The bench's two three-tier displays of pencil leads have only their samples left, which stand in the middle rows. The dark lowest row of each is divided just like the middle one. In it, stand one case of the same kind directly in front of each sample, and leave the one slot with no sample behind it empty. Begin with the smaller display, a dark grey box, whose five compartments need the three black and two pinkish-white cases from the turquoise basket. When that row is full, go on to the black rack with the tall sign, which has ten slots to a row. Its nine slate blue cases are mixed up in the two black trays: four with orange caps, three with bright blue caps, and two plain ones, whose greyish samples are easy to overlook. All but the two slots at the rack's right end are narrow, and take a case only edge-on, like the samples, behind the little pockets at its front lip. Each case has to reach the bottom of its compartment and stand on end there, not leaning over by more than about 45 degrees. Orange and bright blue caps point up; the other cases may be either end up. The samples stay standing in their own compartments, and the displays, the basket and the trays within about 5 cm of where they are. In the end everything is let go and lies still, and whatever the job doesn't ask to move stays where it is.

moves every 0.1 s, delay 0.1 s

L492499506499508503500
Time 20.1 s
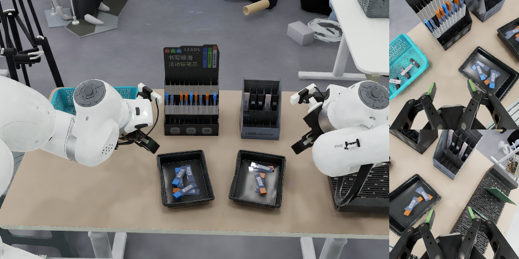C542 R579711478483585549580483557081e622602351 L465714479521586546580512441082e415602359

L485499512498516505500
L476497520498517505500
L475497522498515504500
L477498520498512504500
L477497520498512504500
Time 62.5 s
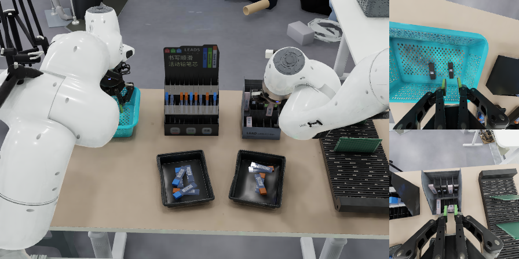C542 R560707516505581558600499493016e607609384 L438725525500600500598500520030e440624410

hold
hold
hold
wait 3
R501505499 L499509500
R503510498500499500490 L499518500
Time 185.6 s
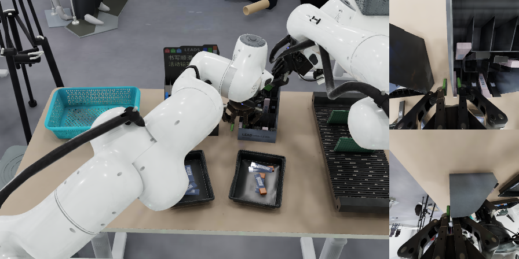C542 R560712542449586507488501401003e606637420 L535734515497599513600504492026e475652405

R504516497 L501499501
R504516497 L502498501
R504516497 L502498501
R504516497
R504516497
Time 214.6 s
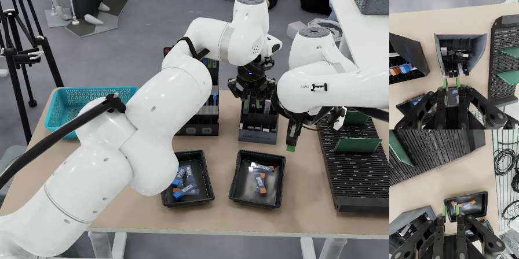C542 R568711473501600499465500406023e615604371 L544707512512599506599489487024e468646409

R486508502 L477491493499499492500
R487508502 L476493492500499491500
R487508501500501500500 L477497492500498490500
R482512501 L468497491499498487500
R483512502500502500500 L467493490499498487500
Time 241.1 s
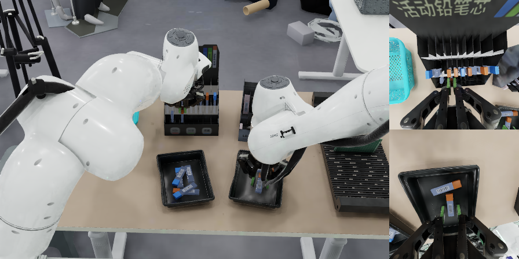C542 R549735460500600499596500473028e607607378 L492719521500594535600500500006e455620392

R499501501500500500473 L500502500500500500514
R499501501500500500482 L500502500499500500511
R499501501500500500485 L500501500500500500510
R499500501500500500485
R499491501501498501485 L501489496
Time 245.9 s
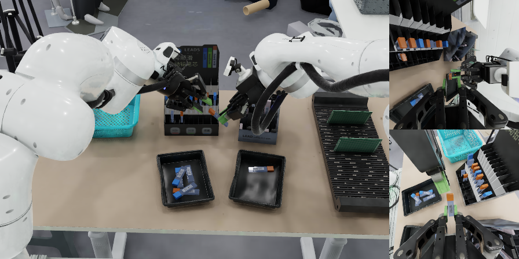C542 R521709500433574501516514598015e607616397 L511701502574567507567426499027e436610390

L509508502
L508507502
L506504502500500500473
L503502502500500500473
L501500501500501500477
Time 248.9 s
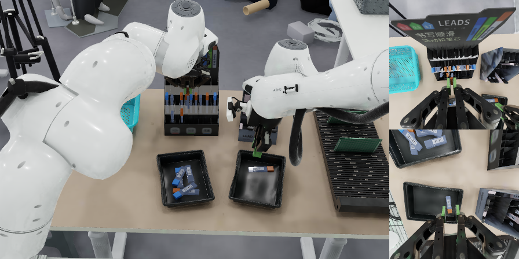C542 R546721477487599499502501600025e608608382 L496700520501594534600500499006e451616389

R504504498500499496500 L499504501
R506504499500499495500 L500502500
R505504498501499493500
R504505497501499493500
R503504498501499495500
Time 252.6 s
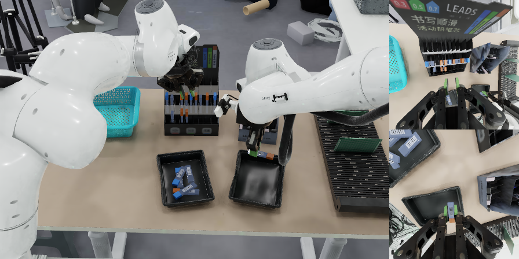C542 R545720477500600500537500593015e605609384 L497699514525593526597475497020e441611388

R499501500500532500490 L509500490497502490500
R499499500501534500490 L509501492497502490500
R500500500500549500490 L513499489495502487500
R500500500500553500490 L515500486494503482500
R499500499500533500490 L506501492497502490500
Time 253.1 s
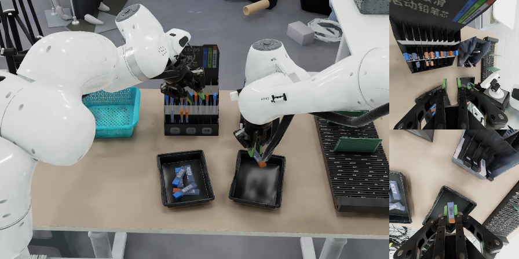C542 R545721477500600500596500527015e604609384 L504698507550585517586450497027e436610387

R499500499500534500490 L508500492497502490500
R499500500500548500490 L511499490496502487500
R500500500500552500490 L511500489495503482500
R498500499500532500490 L504501495497502489500
R499500500500534500490 L507499495497502490500
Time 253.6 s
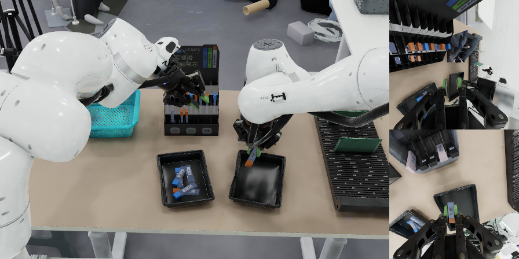C542 R545721477500600500588500453015e604609383 L508698503569572509572431498027e435609388

R500500500500549500490 L506499497498501494500
R500500500501553500490 L503500498499501496500
R498500499501533500490
R492496507498515506490
R486493515496510512490
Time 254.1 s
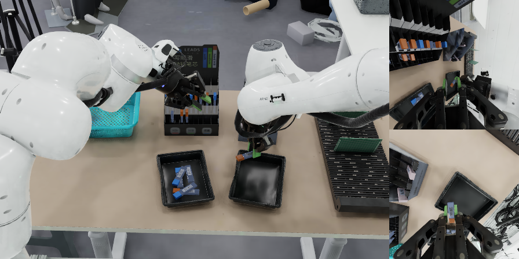C542 R544721477499600500539500408015e603610384 L510698502574567507567426499027e434610389

R481490522495511515490
R479492522495511514490
R478491520496511514490
R481490520496511515490
R483492518496511515490
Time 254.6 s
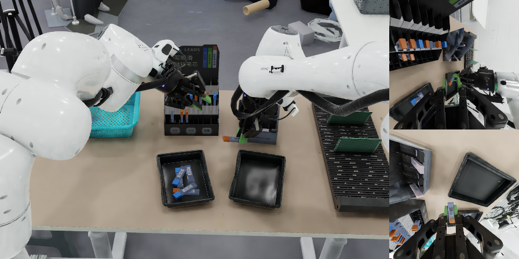C542 R535716487474597495518500402015e602612389 L510698502574567507567426499027e434610389

R483492517496510515490
R484494515496510515490
R486494513496510514490
R492496508498506509490
R493497507498506507490
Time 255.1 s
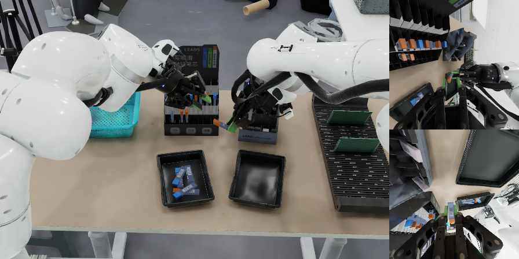C542 R528713495451587495500494400015e603615394 L510698502574567507567426499027e434610389

R492496507498507508490
R493497508498506509490
R496498505499504506490
R495498504499505506490
R494497505499506508490
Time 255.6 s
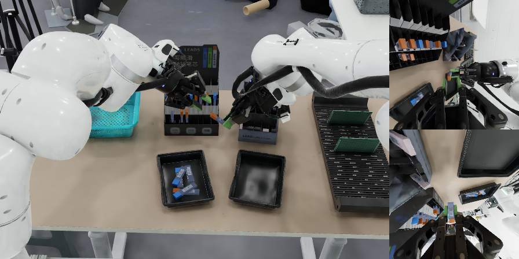C542 R525711498441581498491490401015e604615396 L510698502574567507567426499027e434610389

R495497505498507509490
R497498505499505507490
R498499502500502503490
hold
hold
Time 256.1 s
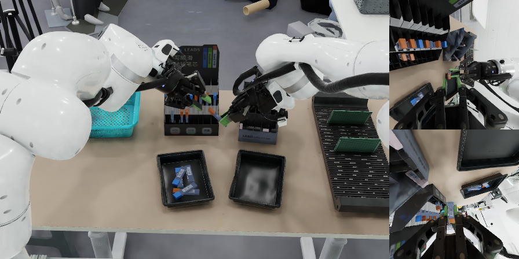C542 R523710499433574501484487402015e604615396 L510698502574567507567426499027e435610390

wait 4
L503506500
L506512500
L509515501
L509512502
L509508502
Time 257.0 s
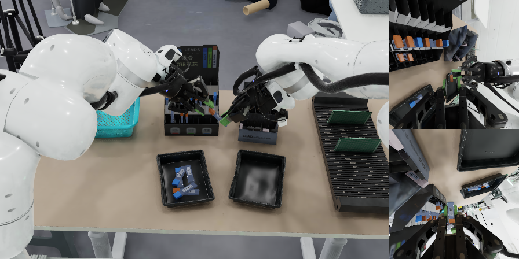C542 R523710500433574501484487402015e604615396 L512702501574567506567426499027e437611391

L508507501
L506504501500500500473
L503501501500500500473
L501499501500500500477
L500501500500500500487
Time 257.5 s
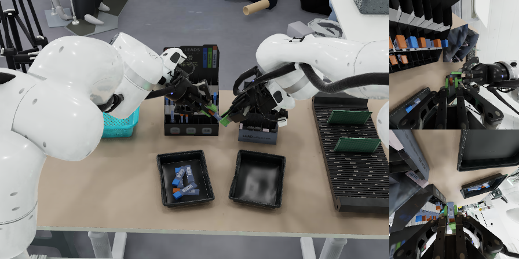C542 R523710500433574501484487402015e604615396 L515704502574567506567426499010e439612392

L501501500500500500494
L501501500500500500494
R500500500500500500515 L500500500500500500494
R500499500500500500515
R501498500500500500515
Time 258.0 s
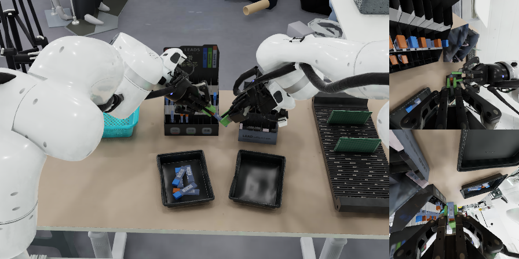C542 R523710499433574501484487402018e605615396 L515705502574567506567426499006e439612392

R502497501500500500507
R506494500 L493500502503499507494
R509491500 L486500504505498514494
R511490499 L486496506506496518494
R510491499 L489495508505497517494
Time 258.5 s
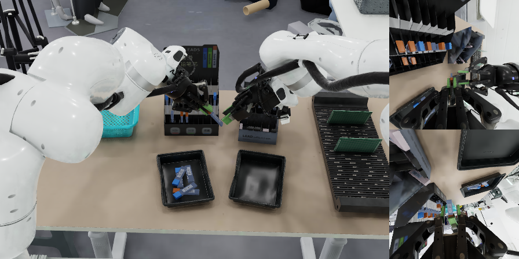C542 R525707500433574501484487402029e606614395 L512704503565575511576435497006e439612391

R509493499 L491496512505497518494
R508492499 L493495514505497518494
R506496499 L494494515506497518494
R503499499 L493495515505497517494
R501502499 L492494515505497517494
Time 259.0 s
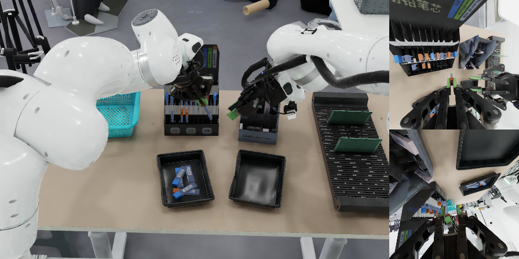C542 R528704500433574501484487402029e607613393 L508702510539590521592461496006e442612388

L493494514505497518494
L493493514506497518494
L494494514505497517494
L495496509503498510494
L495499508502498507494
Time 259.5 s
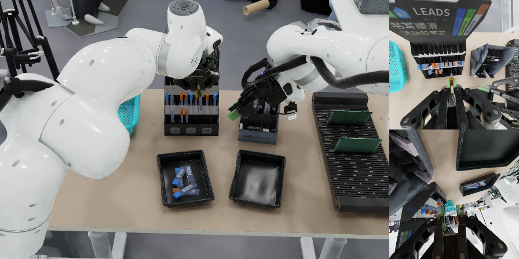C542 R528704499433574501484487402029e607613393 L505699516510595531599490498006e450616389

L494501508503499507494
L495501509503499508494
L500500504501499505494
L498502503
L497505502e496499504
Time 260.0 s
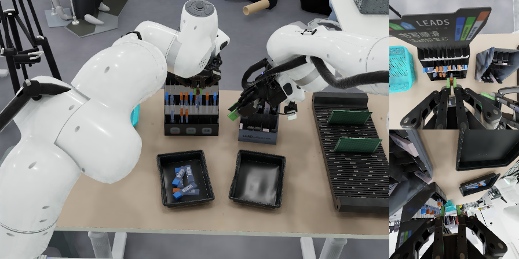C542 R528704499433574501484487402029e607613393 L504699519500594534600500499006e454618390

L498508503e497500504
L498506503
hold
hold
hold
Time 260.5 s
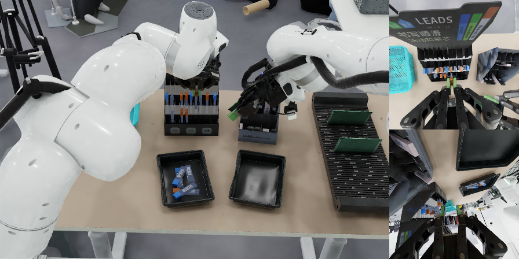C542 R528704499433574501484487402029e607613393 L503702520500594534600500499006e454619391

hold
L501506500
L502511499
L502518499
L501520500
L500520501
L500519501
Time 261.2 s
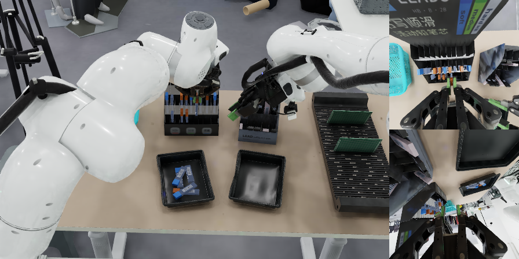C542 R528704499433574501484487402029e607613393 L503709520500594534600501499006e456620392

L500519500
L500520500
L500517501
L501514501
L501508500
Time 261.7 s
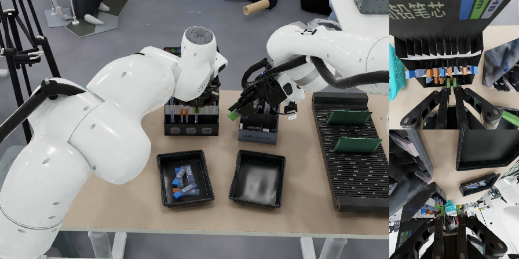C542 R528704499433574501484487402029e607613393 L503718520500594534600501499006e458623393

L500504500
L500501500500500499514
L500501500500500499511
R494503492501495496500 L500501500500500500510
R489505484503491492500
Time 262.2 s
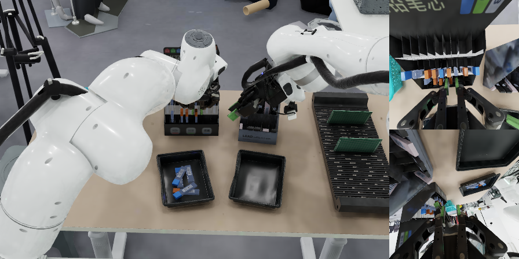C542 R528704499434575500485487402029e607613392 L503720520500594534600500499017e458623394

R481507477504490491500 L500492498
R480507474504492493500 L500484495
R484508474503493494500 L499481494
R484507475503493494500 L499479493499501496500
R482507474503492493500 L499477493498502491500
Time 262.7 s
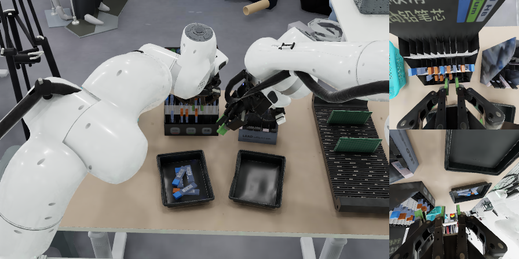C542 R519708487445583495500494400029e604612389 L504714519501594534600499499017e456620392

R484507478503494494500 L499478493497502491500
R485507477504493493500 L495477491496503489510
R485508475504491492500 L495478489496504486510
R487504481502494494500 L494483491497503488507
R488504484503494494500 L485492490497502489500
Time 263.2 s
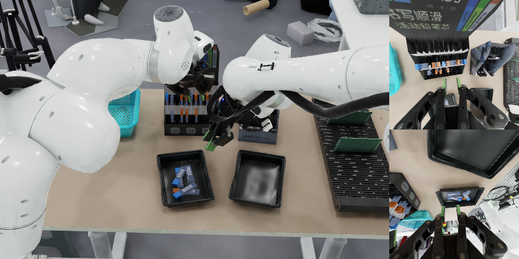C542 R510712474456590492514498401029e601611386 L502702515521594528598479495028e445613389

R490506483504490492500 L486499487496503486500
R483507476504488490500 L478498485495505481500
R481506478504490491500 L475495485495505481500
R489506484504490491500 L483498487495505482500
R489506483504489490500 L485500489496504483500
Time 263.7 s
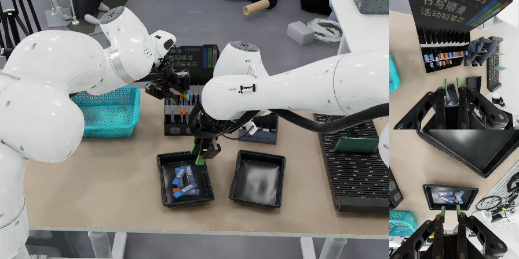C542 R503715465472596492532502405029e596612385 L492699508548586519588453492028e432608386

R488507485504489490500 L485498490496504482500
R490509488504490491500 L487497490496504483500
R495507494503494495500 L493498494497503489500
R497505495502495495500 L495500496498503491500
R497504496502494495500 L495499496498502490500
